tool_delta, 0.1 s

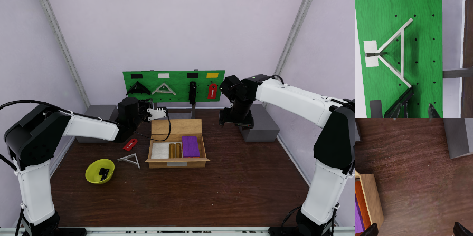R 237 478 526, 6 95 30, 99 -1 -17, 84. L -126 440 654, 29 8 95, -4 100 -8, 29. Camera 664, 0 63 77, 100 0 0

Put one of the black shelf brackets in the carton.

R500500500500500500499 L464481475508503499501
